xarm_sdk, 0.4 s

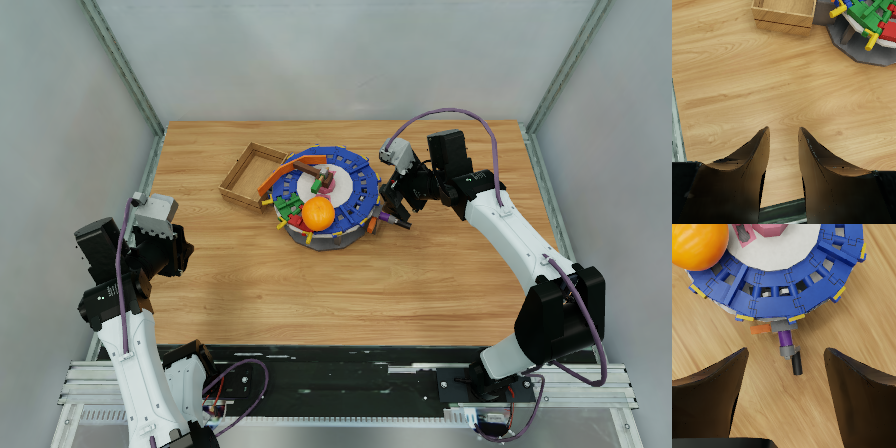R 366 -111 190, 44 64 -63, 86 -50 8, 73. L 223 328 218, 82 -19 -54, -23 -97 -1, 26. Camera -142 -3 941, 50 2 -86, 2 -100 -2
right.set_servo_cartesian([366.1, -110.6, 190.4, 172.4, -50.4, 65.7])
right.set_gripper_position(703)
left.set_servo_cartesian([223.2, 328.3, 217.7, -178.9, -57.4, -14.1])
left.set_gripper_position(256)

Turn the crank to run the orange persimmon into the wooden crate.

right.set_servo_cartesian([357.2, -139.6, 126.5, 177.5, -49.4, 67.0])
right.set_gripper_position(518)
left.set_servo_cartesian([223.2, 328.3, 217.6, -178.7, -57.4, -14.4])
left.set_gripper_position(263)
